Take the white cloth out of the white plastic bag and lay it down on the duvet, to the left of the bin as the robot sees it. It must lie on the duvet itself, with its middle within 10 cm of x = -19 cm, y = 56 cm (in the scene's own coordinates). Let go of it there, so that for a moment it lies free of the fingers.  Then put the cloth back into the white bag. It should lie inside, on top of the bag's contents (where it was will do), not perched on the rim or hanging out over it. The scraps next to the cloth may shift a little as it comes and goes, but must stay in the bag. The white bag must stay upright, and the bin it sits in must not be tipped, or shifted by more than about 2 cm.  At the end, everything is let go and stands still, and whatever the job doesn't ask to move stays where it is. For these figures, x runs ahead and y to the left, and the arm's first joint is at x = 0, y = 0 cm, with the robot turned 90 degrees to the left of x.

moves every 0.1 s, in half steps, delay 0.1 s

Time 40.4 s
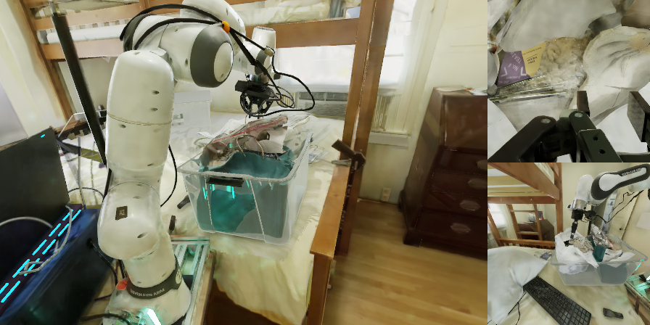C527 R508575508488596526408479534032e467505382

R521398458490498507500
R511444476494498506500
R503484489495500506500
R498504492495500506500
R496508495
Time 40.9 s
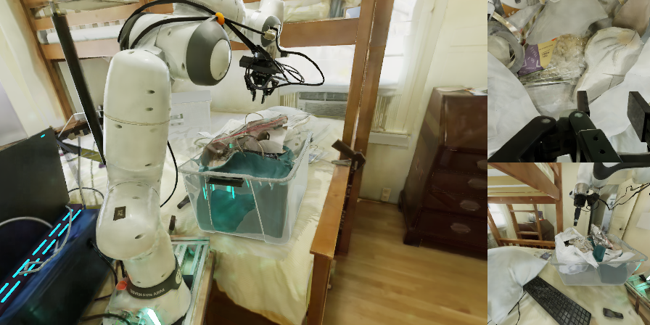C527 R511561503486596522409479534032e467504381

R497506497
hold
hold
hold
hold
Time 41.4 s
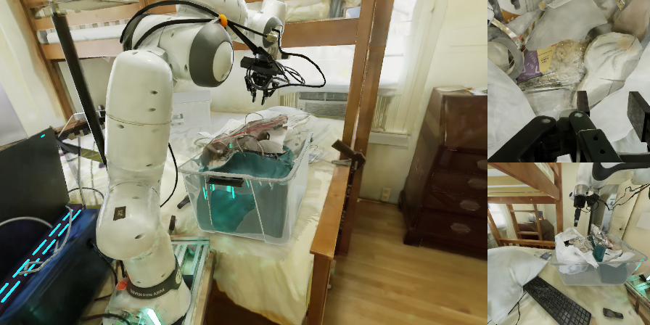C527 R510562502484596521409477534032e468505381

hold
hold
hold
hold
hold
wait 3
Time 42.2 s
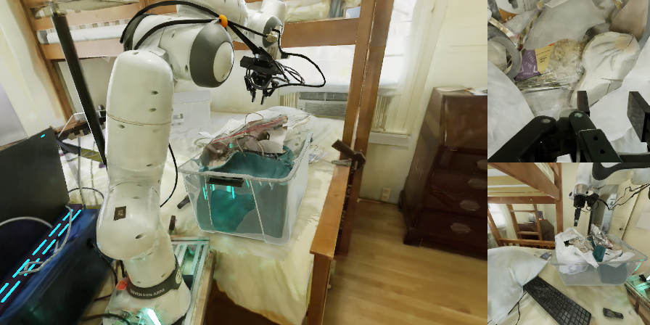C527 R510562502483596521409477534032e468505381

hold
hold
hold
hold
hold
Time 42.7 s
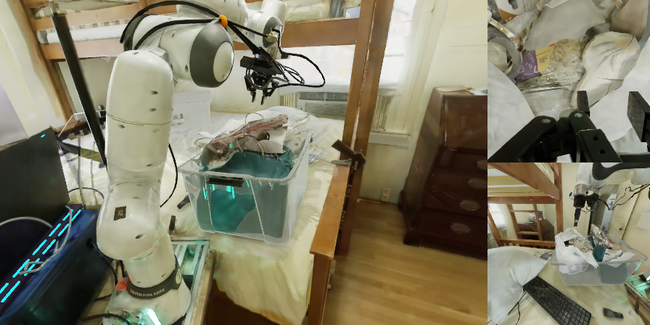C527 R510562502484596521409477535032e468505381

hold
hold
hold
hold
hold
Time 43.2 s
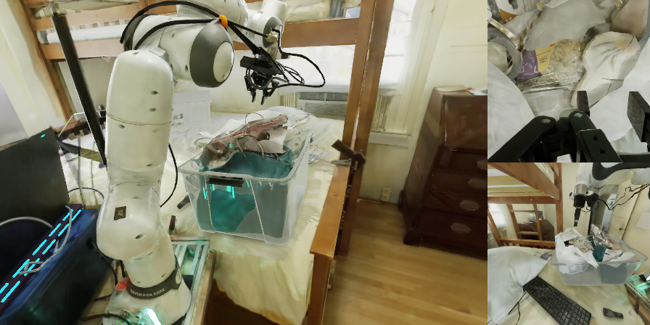C527 R510562502484596521409477535032e468505381

done
